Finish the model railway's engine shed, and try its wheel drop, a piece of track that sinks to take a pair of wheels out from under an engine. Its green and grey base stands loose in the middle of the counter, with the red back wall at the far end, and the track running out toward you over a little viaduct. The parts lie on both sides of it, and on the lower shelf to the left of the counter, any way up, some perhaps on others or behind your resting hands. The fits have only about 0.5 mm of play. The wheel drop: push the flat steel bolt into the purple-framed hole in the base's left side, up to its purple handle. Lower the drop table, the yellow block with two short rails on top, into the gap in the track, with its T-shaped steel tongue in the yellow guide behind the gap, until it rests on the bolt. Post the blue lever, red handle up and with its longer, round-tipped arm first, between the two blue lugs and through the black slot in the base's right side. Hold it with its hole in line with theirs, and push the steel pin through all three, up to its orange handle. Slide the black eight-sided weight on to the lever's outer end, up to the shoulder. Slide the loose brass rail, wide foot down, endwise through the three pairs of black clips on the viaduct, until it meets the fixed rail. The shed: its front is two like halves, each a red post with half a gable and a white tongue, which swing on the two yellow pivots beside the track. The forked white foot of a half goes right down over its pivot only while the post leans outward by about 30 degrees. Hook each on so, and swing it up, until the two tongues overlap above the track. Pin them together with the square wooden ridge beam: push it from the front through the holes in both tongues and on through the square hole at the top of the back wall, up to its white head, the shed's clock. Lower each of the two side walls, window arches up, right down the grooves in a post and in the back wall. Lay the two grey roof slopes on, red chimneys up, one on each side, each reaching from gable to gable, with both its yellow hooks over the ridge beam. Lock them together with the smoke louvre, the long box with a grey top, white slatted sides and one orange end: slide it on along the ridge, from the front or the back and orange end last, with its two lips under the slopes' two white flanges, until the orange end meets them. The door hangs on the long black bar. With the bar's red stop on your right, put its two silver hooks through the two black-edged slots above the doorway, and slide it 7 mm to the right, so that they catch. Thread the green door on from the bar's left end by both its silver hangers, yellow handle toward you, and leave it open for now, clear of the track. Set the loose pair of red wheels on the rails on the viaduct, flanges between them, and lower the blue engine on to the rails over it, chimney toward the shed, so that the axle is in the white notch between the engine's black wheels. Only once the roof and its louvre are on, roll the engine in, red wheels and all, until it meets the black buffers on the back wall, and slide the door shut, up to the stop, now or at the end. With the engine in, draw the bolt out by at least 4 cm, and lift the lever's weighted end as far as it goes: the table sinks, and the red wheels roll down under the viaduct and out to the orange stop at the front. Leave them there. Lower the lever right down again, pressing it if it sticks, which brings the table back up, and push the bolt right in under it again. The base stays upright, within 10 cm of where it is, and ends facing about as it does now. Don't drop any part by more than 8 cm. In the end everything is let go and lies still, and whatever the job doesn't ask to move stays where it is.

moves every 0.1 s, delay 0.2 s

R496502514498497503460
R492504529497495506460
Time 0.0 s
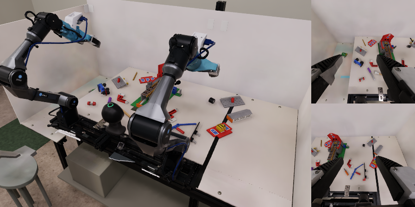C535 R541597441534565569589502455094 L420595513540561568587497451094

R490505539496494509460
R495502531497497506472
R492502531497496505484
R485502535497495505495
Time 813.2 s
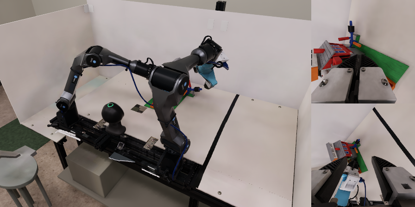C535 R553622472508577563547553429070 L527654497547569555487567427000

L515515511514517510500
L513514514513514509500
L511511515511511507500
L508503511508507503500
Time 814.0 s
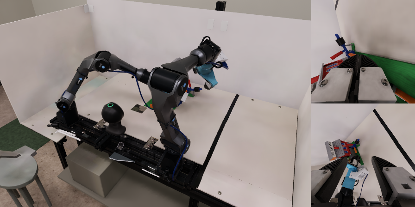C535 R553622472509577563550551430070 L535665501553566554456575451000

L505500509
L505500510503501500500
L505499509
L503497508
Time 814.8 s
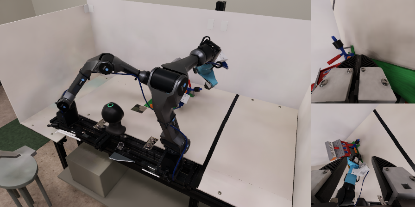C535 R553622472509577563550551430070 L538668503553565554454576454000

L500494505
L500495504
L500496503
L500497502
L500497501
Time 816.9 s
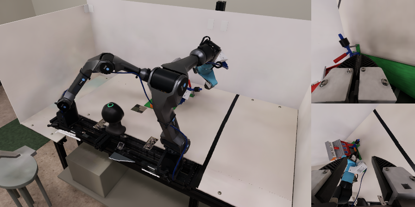C535 R553622472509577563550551430070 L540664507554563555457578454000

L500508501
L499509501
L499509500
L499508500
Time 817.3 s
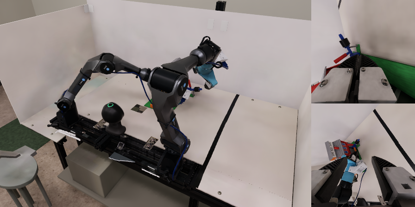C535 R553622472509577563550551430070 L540664507555563555457578454000

L499507500
L499507500
L499506500
L499505501
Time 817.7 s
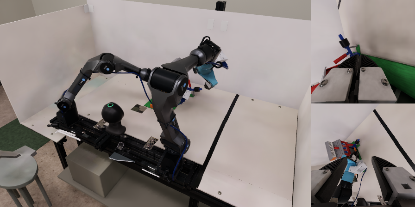C535 R553622472509577563550551430070 L540664507555563555456577454000

L498504502
L498500502
L498500503
L498500502
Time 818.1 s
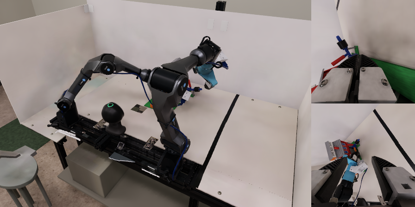C535 R553622472509577563550551430070 L541666506555564554455577454000

L498499502
L499500502
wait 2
L496498496
L493497491
L493497491
L488492486
L483487482
L487488484
L496485486
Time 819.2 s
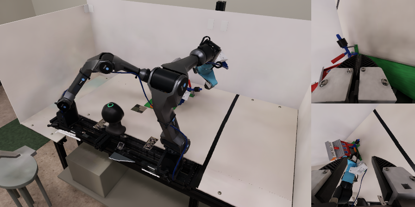C535 R553622472509577563550551430070 L538666506554565554455576453000

L503483488501502497500
L504485489501502497500
L504486489501502497500
L504486489501503497500
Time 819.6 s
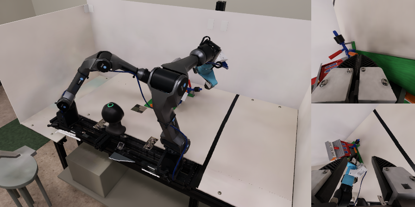C535 R553622472509577563550551430070 L535666505552566555455575453000

L503488491501502498500
L502493494
L501497498
hold
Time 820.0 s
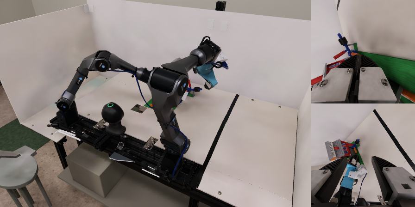C535 R553622472509577563550551430070 L536663502554564555455577454000

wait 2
L501502505500493500500
L503504509499486500500
L504506511499484500500
L502510508498485501500
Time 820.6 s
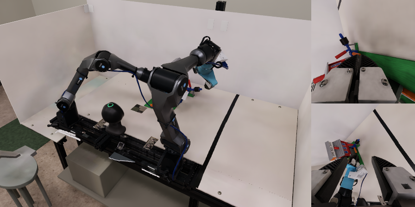C535 R553622472509577563550551430070 L536662503552563557457577453000

L501513507498487502500
L501511506499491502500
L502509506499496502500
L503508506
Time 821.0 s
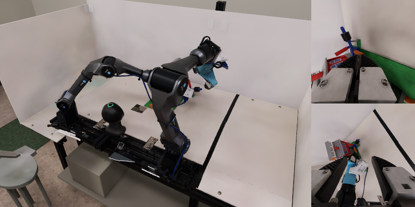C535 R553622472509577563550551430070 L537662506544563564465578447000

L503507505
L502508504
L500508503
L500508502
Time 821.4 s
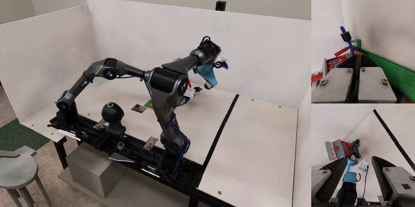C535 R553622472509577563550551430070 L538662507541563565466577446000

L500508502
L500508502
L500506502
L500504501
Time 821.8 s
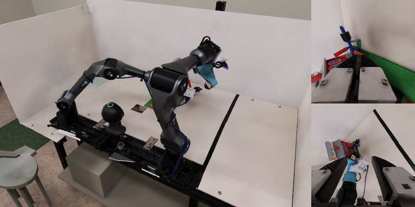C535 R553622472509577563550551430070 L538663507541564565466577446000

hold
hold
hold
L501499501500499499500
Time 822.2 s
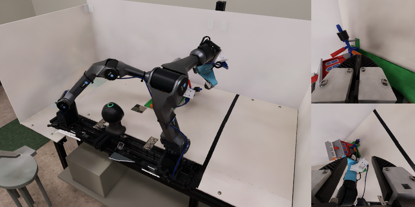C535 R553622472509577563550551430070 L538665508540564565466576446000

L502500502
L502500502
L501500503
L500500504
L500501504
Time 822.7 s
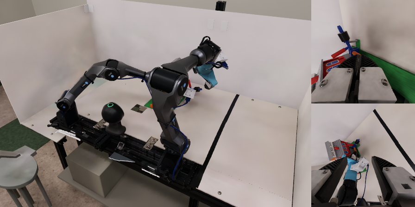C535 R553622472509577563550551430070 L539664508541564565466577445000

L500501505
L501501506
L500502506
L500502507
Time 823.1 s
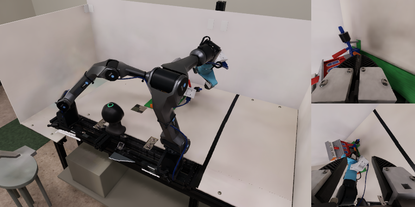C535 R553622472509577563550551430070 L540664508541564565467577445000

L499503507
L498503507
L497504507
L497504507
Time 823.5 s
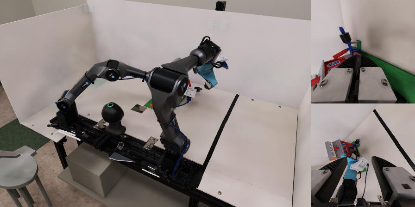C535 R553622472509577563550551430070 L540664508541564565467577445000

L497503507
L498503506
L498503506
L498503506
L498502505
L498502505
L498502505
L498502505
L498502504
L498502504
L498502504
L498502504
L498502504
L498502504
L498502504
L497502502
L496502499
L495503497
L495503496
L495504498
L496504500
L496504500
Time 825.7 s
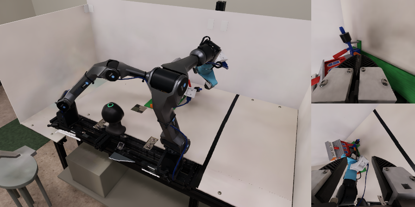C535 R553622472509577563550551430070 L540664509541564565467577445000

L496505501
L496505502
L496504503
L496504504
L497504504
L496504505
L496504505
L496505506
L495505507
L495505507
L495505507
L495505507
L495505507
L495505507
L495505507
L495505507
L495505507
L495505507
L495505507
L495505507
L495505507
L495505507
L496504504
L497502501
L498501499
L499499497
L499498494
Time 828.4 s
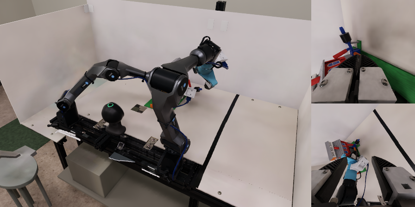C535 R553622472509577563550551430070 L540664509541563565467577446000

L498498492
L498498492
L496500492
L494502491
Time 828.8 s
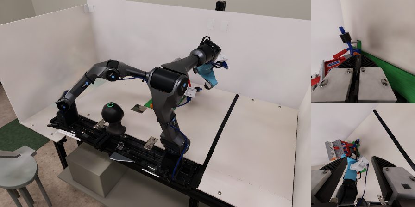C535 R553622472509577563550551430070 L540664509541564565467577445000

L494503494
L496503497
L498502496
L498502495
L498502496
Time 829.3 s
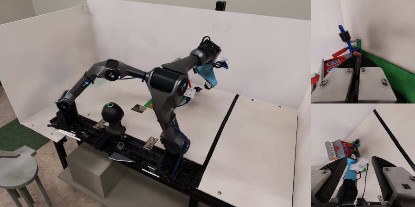C535 R553622472509577563550551430070 L539664509540563566467577446000

L498502496
L497502496
L497502496
L498502496
L499502496
L499501496
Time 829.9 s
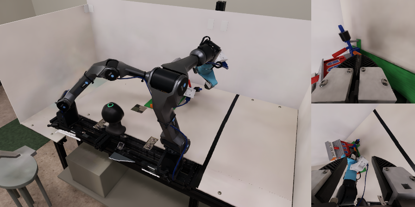C535 R553622472509577563550551430070 L539664509541563566467577446000

L500501496
L500501497
L500500497
L501500497
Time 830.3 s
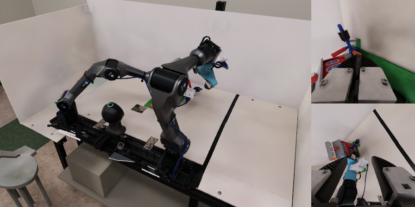C535 R553622472509577563550551430070 L538664509540564566467577445000

L501500497
L501500497
L501500497
L501500498
L501499498
L501499498
L501499498
L501499498
L501498499
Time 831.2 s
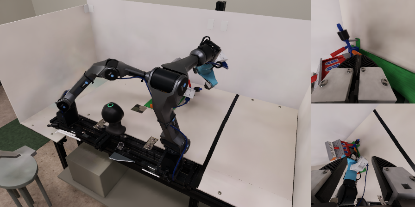C535 R553622472509577563550551430070 L538665509540564566467577445000

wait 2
L501500501
L500501501500500501500
L500501502
L501501502
L501501502
L500501502
L500501503
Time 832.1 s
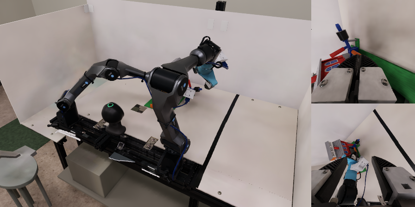C535 R553622472509577563550551430070 L538665509540564566466577445000

L500502504
L500502504
L500502505
L500502506
L499503506
L499503507
L499504508
L498504508
L498503508
L498503508
L498504508
L498504508
L498503508
L498503507
L498503507
L498503507
L498503507
L498503507
L498503507
L498503507
L498503507
L498503507
L498502508
L498502508
L498501509
L499501510
L499501510
L498501511
L498502511
L498502512
L497503512
L497503513
L497503513
L497502513
L498502513
L498501513
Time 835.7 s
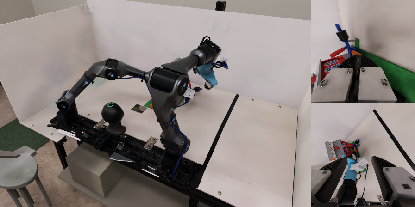C535 R553622472509577563550551430070 L538665509540565565466576445000

L498501513
L498502513
L498502513
L498502513
L498502513
L498502513
L498502513
L498502513
L498502513
L498502513
L498502513
L498502513
L498502513
L498502513
L498502513
L498500513
L498499513
L498498513
L498497514
L497497514
L497497514
L497496515
L497495515
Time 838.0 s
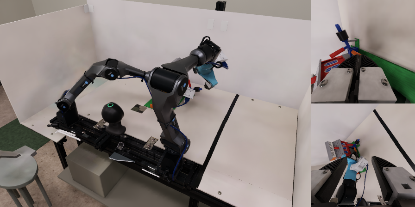C535 R553622472509577563550551430070 L538665509540565565465576445000

L498496513
L499496512
L499495513
L498494514
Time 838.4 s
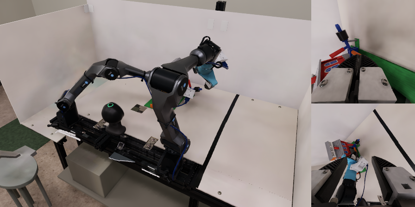C535 R553622472509577563550551430070 L538665509540565564465576445000

L499494514
L499494513
L499493512
L500493510
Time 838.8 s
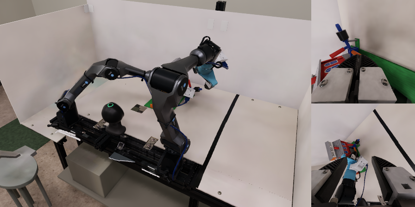C535 R553622472509577563550551430070 L538665509540566564465575445000

L500492511
L499491512
L499491512
L499492512
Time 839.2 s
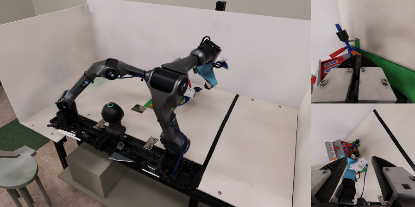C535 R553622472509577563550551430070 L538665509540566564465575444000

L499492512
L499492512
L499492512
L499492512
L499492512
L499492511
L499492511
L499492512
L499492512
L499492511
L499492512
L499492512
L499492512
L498492513
L499491514
L499491514
L499491515
L499491515
L498491516502498498500
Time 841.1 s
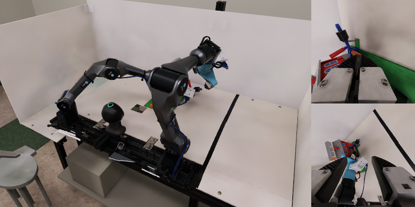C535 R553622472509577563550551430070 L538665509540566563464575444000

L498491516502498498500
L499492515502498498500
L498493515502498499500
L498493515502498499500
L498493515502498499500
L498493515502498499500
L498493515502498499500
L498493515502498499500
L498493515502498499500
L498493515502498499500
L498493515502498499500
L498493515502498499500
L498493515502498499500
L498493515502498499500
L498493515502498499500
L498493515502498499500
L498495511502498499500
L498496507502498499500
L499498503502498499500
L499499499
L499499495
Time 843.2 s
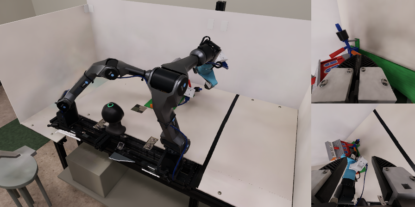C535 R553622472509577563550551430070 L538665509540566563465575444000

L499499492
L496496486
L493493480
L488482472501501500500
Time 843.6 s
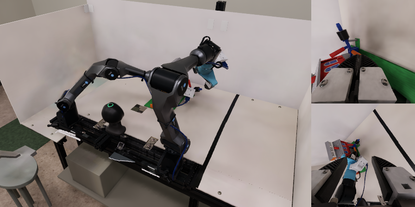C535 R553622472509577563550551430070 L538665509540565564467576444000

L485471466500502500500
L488450461499507497540
L491431459497510494540
L489423463496512492540
